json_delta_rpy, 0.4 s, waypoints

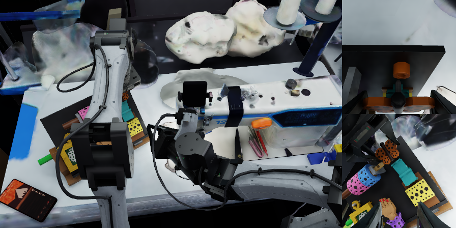R 303 97 198, 85 47 -24, 24 -74 -63, 35. L 452 194 190, 27 14 -95, 46 -89 0, 58. Camera -95 109 820, 58 -7 -81, -13 -99 0

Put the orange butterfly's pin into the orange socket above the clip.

{"right": {"position": {"x": -0.1, "y": 0.0, "z": -0.4}, "rotation": {"roll": 0.2, "pitch": 0.3, "yaw": 0.0}, "grip": 0.37}, "left": {"position": {"x": 3.7, "y": -1.3, "z": 1.1}, "rotation": {"roll": 0.1, "pitch": -1.3, "yaw": -0.8}, "grip": 0.46}}
